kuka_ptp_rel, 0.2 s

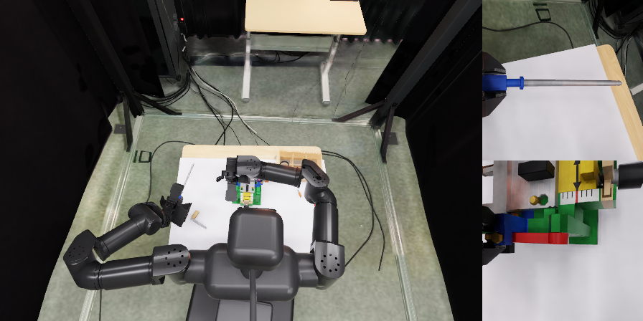R joints -78 -11 92 -87 27 -9 82, 444 77 128, 26 0 -97, 3 100 0, 9. L joints -77 99 -113 -138 80 27 34, 346 350 71, 65 -1 -76, -27 -94 -22, 18. Camera -88 36 1337, 46 1 -89, 3 -100 1

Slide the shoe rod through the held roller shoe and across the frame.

R: GRIP(0.0)
L: PTP_REL {A1 1.27, A2 0.89, A3 -0.99, A4 -2.25, A5 -9.20, A6 -1.40, A7 0.22}
L: GRIP(0.0)
